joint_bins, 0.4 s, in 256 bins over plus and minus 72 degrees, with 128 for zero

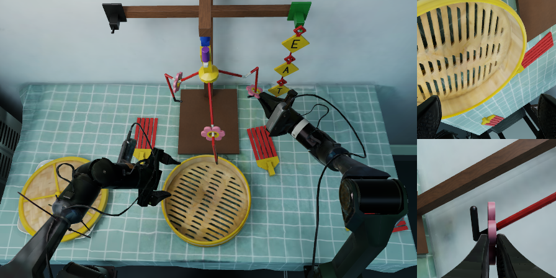R joints -2 111 -53 -48 -60 -37, 473 -155 192, 77 64 -7, 35 -32 88, 6. L joints -17 74 -48 -43 49 -58, 240 99 184, 21 -58 -79, 84 -31 45, 78. Camera 0 -10 949, 41 1 -91, 0 -100 -1

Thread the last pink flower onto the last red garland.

134 125 134 146 127 90 0 128 128 128 128 128 128 201
